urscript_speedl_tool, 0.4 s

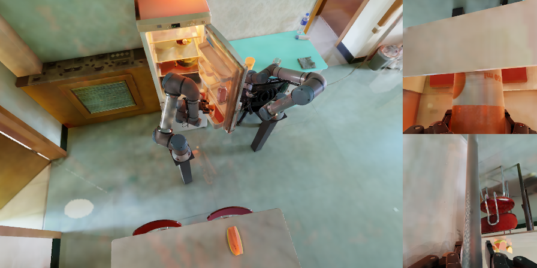R 298 1400 956, -32 50 -80, 93 -1 -38, 33. L 90 1499 1059, 91 38 18, -20 1 98, 65. Camera 1579, 0 88 47, 100 0 0

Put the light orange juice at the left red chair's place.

speedl(in_tool([0.000, 0.000, 0.000, 0.00, 0.00, 0.00]), a=5) # right
rq_move(158) # right
speedl(in_tool([-0.146, 0.002, -0.083, 0.00, 0.00, 0.00]), a=5) # left
rq_move(183) # left
